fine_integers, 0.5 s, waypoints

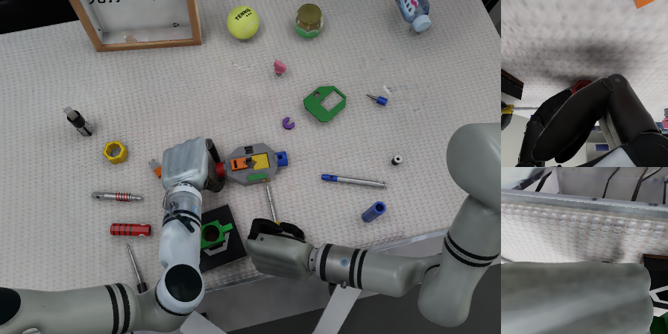R 283 -19 13, 50 -23 -83, 1 97 -25, 13, tips -14 99 104, -32 113 131, -29 87 77, -41 86 60, -60 81 54. L 411 60 15, 0 -70 -71, 100 -1 1, 28, tips 17 94 112, 42 117 138, 36 84 80, 49 85 63, 64 81 53. Camera 154 62 770, 31 -8 -95, -22 -98 0
28339,-1928,1287,-749,25933,-3391,1260,-1427,9940,10443,-3158,11268,13123,-2865,8696,7747,-4089,8604,6006,-5985,8058,5429,41072,6048,1539,17691,17549,-7227,2762,1656,9415,11174,4155,11672,13793,3551,8420,8035,4857,8541,6337,6414,8106,5315

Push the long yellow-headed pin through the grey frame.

29368,-1874,1195,-697,26014,-3525,0,-1432,9934,10456,-3158,11268,13123,-2865,8696,7747,-4089,8604,6006,-5985,8058,5429,41086,6050,1546,17700,17527,-7235,0,1670,9393,11214,4149,11626,13778,3551,8420,8035,4857,8541,6337,6415,8106,5317
